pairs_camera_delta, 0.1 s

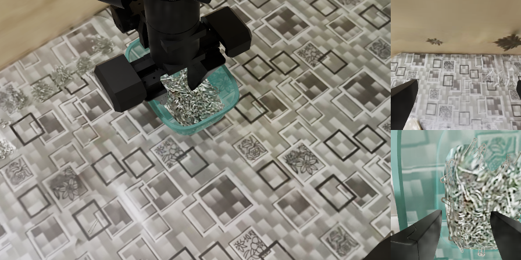R -24 -52 598, -1 48 88, 85 -45 25, 40. L -309 87 238, -49 -25 84, 77 -58 28, 86. Camera 540, 0 -45 -89

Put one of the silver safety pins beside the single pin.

R: position x=+0 y=+1 z=+3 rotation rx=+0.0 ry=+0.1 rz=-0.1 grip=+1 | L: rotation rx=+0.0 ry=+0.0 rz=+0.1
